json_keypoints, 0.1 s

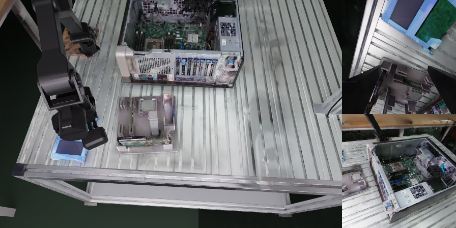R 346 -215 102, 5 4 -100, -91 40 -2, 84. Camera 710 -277 749, -31 34 -89, 74 67 0
{"arm": {"points": [340.9, -220.0, 222.2, 393.7, -235.6, 103.7, 299.0, -193.8, 101.2]}}

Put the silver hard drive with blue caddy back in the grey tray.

{"arm": {"points": [330.0, -233.7, 201.7, 366.6, -269.1, 81.4, 296.1, -193.3, 82.2]}}
